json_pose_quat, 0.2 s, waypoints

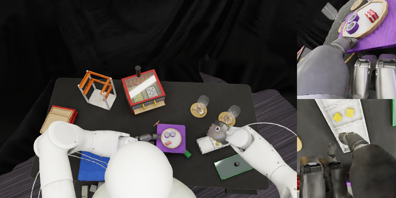R 423 -326 73, 18 -17 -97, -72 -70 -1, 15, tips -46 -86 196, -43 -106 194, -28 -76 99, -8 -78 93, 10 -84 81. L 407 -51 77, 25 -97 -7, -7 6 -100, 4, tips -37 93 193, -37 104 193, -19 77 101, 2 79 94, 20 86 84. Camera 63 -15 1165, 46 2 -89, 4 -100 -1
{"right": {"position": [0.423, -0.326, 0.073], "rotation": [0.042, 0.914, -0.386, 0.119], "gripper": 0.015, "thumb": [-0.046, -0.086, 0.196], "index": [-0.043, -0.106, 0.194], "middle": [-0.028, -0.076, 0.099], "ring": [-0.008, -0.078, 0.093], "little": [0.010, -0.084, 0.081]}, "left": {"position": [0.407, -0.051, 0.077], "rotation": [0.068, -0.109, 0.724, -0.678], "gripper": 0.004, "thumb": [-0.037, 0.093, 0.193], "index": [-0.037, 0.104, 0.193], "middle": [-0.019, 0.077, 0.101], "ring": [0.002, 0.079, 0.094], "little": [0.020, 0.086, 0.084]}}

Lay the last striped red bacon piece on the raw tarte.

{"right": {"position": [0.433, -0.382, 0.055], "rotation": [0.040, 0.923, -0.361, 0.130], "gripper": 0.017}, "left": {"rotation": [0.069, -0.108, 0.724, -0.678], "gripper": 0.000, "thumb": [-0.038, 0.092, 0.193], "index": [-0.037, 0.105, 0.193]}}
